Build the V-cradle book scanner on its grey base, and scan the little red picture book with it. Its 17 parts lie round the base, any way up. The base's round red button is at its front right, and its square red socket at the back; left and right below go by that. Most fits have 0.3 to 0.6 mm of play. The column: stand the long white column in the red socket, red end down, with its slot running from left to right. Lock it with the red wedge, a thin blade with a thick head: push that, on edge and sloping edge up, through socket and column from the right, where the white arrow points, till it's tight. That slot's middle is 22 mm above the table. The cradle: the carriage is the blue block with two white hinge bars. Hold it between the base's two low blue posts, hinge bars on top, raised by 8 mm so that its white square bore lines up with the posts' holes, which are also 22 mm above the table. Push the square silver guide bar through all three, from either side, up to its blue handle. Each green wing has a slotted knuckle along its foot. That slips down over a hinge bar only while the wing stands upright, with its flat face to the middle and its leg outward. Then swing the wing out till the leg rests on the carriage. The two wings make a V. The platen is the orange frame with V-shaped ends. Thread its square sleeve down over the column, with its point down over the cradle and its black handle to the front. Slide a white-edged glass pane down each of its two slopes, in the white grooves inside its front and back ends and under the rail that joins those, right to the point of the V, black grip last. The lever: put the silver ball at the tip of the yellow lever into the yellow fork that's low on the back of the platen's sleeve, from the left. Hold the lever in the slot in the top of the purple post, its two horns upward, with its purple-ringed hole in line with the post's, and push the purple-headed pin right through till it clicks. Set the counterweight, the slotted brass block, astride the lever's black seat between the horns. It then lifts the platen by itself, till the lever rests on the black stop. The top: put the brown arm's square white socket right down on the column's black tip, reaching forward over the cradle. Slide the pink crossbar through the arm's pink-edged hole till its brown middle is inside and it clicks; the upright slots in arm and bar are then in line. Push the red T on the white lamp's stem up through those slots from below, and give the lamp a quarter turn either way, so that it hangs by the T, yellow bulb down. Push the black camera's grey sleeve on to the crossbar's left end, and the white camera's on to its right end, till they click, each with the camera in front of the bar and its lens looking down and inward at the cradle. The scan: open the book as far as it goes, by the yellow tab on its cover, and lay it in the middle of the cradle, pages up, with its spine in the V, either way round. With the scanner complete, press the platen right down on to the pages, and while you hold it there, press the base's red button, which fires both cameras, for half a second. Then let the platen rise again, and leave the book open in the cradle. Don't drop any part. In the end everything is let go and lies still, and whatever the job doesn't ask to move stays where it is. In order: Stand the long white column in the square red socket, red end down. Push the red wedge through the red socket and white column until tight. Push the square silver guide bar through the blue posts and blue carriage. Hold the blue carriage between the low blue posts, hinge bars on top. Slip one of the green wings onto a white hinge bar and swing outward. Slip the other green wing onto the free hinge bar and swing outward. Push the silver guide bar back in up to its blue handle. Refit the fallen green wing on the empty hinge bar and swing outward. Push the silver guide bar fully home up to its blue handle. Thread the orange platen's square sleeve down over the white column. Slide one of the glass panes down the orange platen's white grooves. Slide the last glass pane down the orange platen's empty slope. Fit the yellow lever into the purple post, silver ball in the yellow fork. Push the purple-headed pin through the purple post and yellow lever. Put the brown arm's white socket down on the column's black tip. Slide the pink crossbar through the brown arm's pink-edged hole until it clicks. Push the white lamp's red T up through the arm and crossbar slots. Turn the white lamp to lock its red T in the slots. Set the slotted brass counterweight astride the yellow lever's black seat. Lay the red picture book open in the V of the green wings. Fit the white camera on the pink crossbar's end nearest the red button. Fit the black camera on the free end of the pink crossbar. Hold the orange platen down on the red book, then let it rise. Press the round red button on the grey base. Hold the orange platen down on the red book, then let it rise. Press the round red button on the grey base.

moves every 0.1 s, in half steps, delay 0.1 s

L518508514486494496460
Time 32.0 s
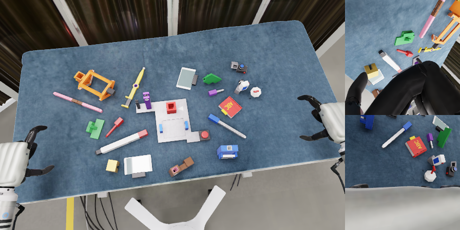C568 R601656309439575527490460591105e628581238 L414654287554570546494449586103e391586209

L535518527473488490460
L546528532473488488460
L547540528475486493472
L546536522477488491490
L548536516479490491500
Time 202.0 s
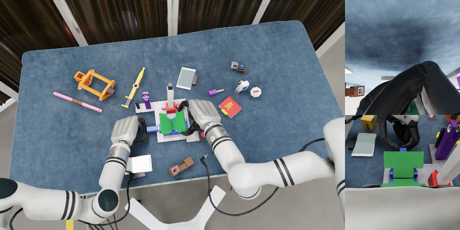C568 R511673313424565490488501599071e590608274 L480687308570571510488498599000e421607252

L508500501
hold
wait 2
R502500500
R504500501
hold
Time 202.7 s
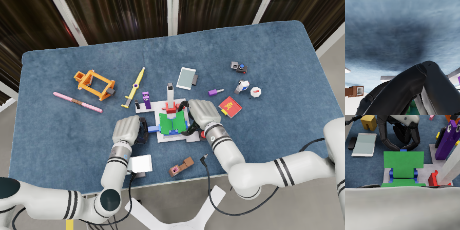C568 R511673313424565490488501599071e590608274 L481688308570571510488498599000e421608252

hold
hold
hold
R500500500500500500526
R500500500500500500526
R500500500500500500519
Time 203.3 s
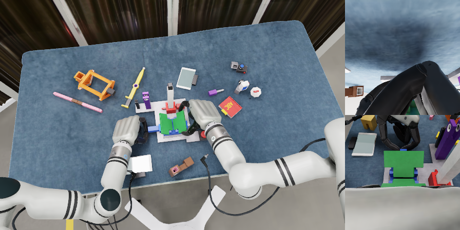C568 R511673313424565490488501599076e590608274 L481688308570571510488498599000e421608252

R500500500500500500505
hold
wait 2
R508494501
R516486504
R528478506
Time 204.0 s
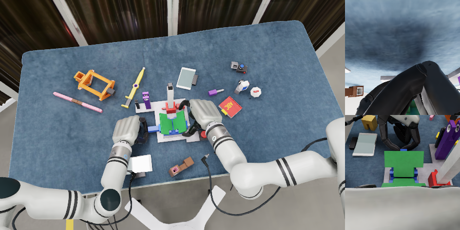C568 R512672313424564490488501599084e591607274 L481688308570571510488498599000e421608252

R534472502
R524482503
R508494503
hold
hold
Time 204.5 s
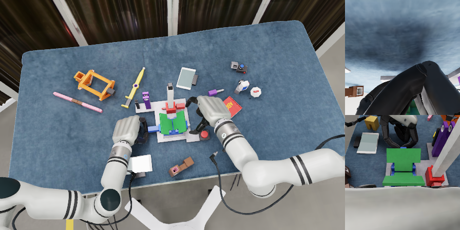C568 R517668314424565490488501599084e596602274 L481688308570571510488498599000e421607252

hold
R526488503507498495500 L480492499499500506532
R551476509515494492500 L460484501500502514532
R571478513518496488500 L456468514501504520519
R575484510516496488500 L456458527501504526505
R573486510515496490500 L463450534503502527500
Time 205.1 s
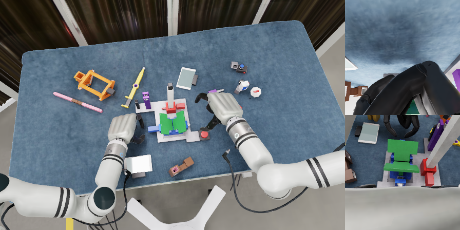C568 R527664316428569495484491598084e603598272 L476683309562578506493498600024e419602255

R548494506509500493500 L473470521502500514500
R548494506507500493500 L470472526500502514500
R558486507513498492500 L459466537497506522500
R575484510516502488500 L455452553499506522500
R552492505509502491500 L468472532498504514500
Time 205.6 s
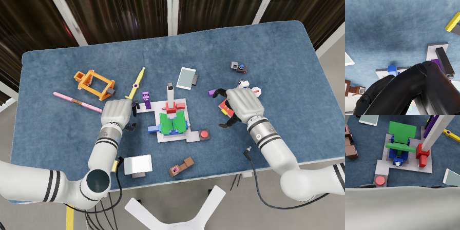C568 R541660318433574502482481596084e612591266 L470673316548587503499497600024e419589261

R550490506509502493500 L467480534498506514500
R559484508513500492500 L456482541498510518500
R577486510516502488500 L446472556499512520500
R552492505509502491500 L461484535498506514500
R552490505509504493500 L466490532500508512500
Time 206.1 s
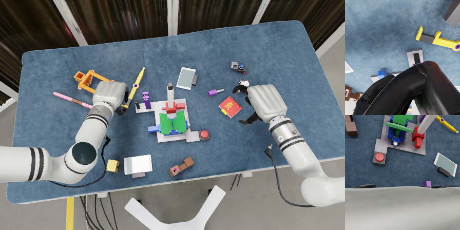C568 R555656319438578510481472594084e618586260 L463667326537593497509499600024e419575263

R560482506511502493500 L461496535500514516500
R578482506511504489500 L449490548503514521500
R552488503509502491500 L466492530502508512500
R550486502507502493500 L469500524502508512500
R560480502507502493500 L464504530504514517500
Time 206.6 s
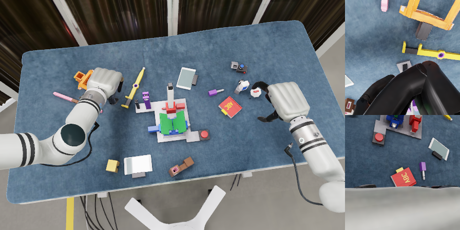C568 R568653320443580518481466592084e621581255 L457665334526596494520500598024e419570263

R570480503507504491500 L461502533506514517500
R548486502505502493500 L471504520503508510500
R540486501505500493500 L471506518503508510500
R536486499505500495500 L474508517504510513500
R538488499503502494500 L474508517504508513500
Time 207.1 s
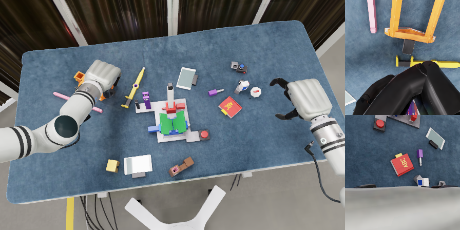C568 R581648321447581523480462590084e624574251 L452666340514599495533500594024e418571263

R528490500 L478508513505508511500
R522492501502500496500 L478506511505506509500
R518496500 L481504508503502506500
R510498499 L483506510503504508500
R504500499 L483508510505510511500
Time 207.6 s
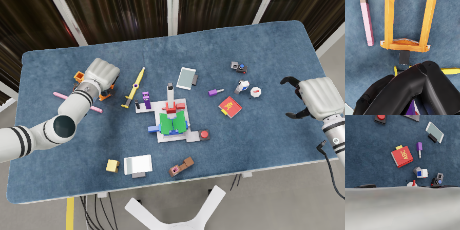C568 R586646321448582524479461590084e624571249 L450667342507600497539500592024e418573263

L481512508506512513500
L481510510506510513500
L485506508505504509500
L487502506
L487500504
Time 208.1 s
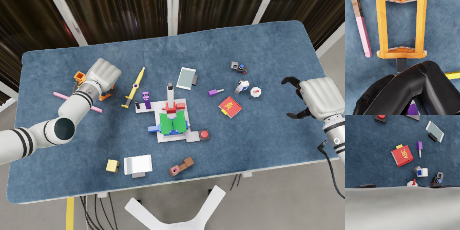C568 R587645321449582524479461590084e624571249 L448670344498600501548500588024e417577262

L488498502
L488498502
L488498502
L490498503
L492500503
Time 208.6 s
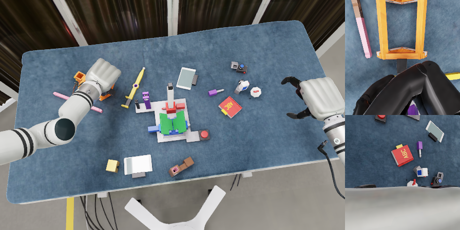C568 R587645321449582524479461590084e625571249 L448670344498600501548500588025e417577262

L496500501
hold
hold
hold
L500516500
L500528500
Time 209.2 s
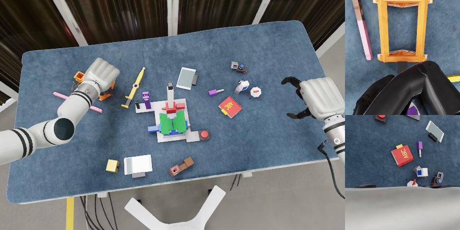C568 R587645321449582524479461590084e625571249 L447670345497600502547500588025e417578262

L502528496
L504522499
L502518502
L502518500
L502516500
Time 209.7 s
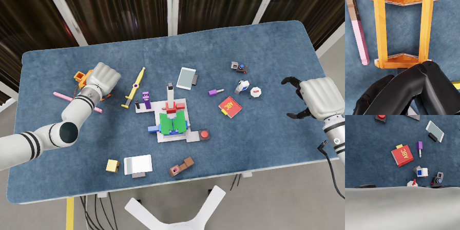C568 R587645321449582524479461590084e625571249 L446676345497600501547500588025e418583262

L502510500
L502510500
L502512500
L502512500
L502504500
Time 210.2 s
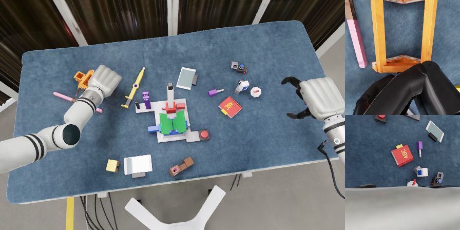C568 R587645321449582524479461590084e625571249 L446679345497600501547500588025e418586261

hold
hold
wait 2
L502500502500502500472
L502500502500502500472
L500500500500500500489
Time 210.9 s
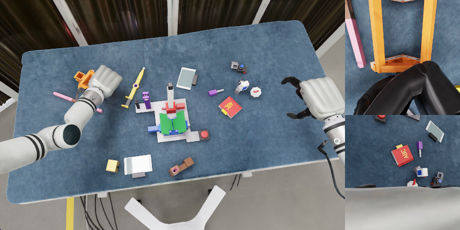C568 R587645321449582524479461590084e625571249 L447680345497600501548500588017e418587261

L500500500500500500489
L500500500500500500489
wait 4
L500478500500502500490
L500458500
L518442488498510504490
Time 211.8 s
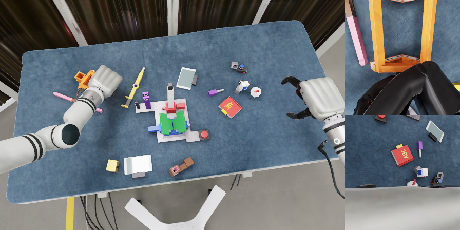C568 R587645321449582524479461590085e625571249 L447677344498600501549501587017e418584261

L538440471495520505490
L558442459496524503490
L561442451498524504490
L565440450498524504490
L563440452499526504490
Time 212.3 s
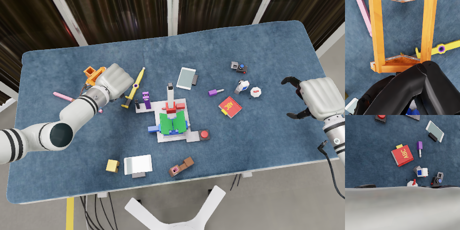C568 R587645321449582524479461590085e625571249 L459664335495600498562505578017e417568262

L561438451502530502490
L561438449502532502490
L563436452502534500490
L565436452504534499490
L559438451504534501490
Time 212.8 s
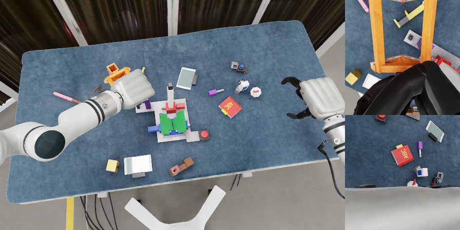C568 R587645321449582524479461590085e625571249 L476649321493600499581506558017e416554258

L559438451502536500490
L559436451504534499490
L559436449504534499490
L563440448501530496490
L563440450499528494490
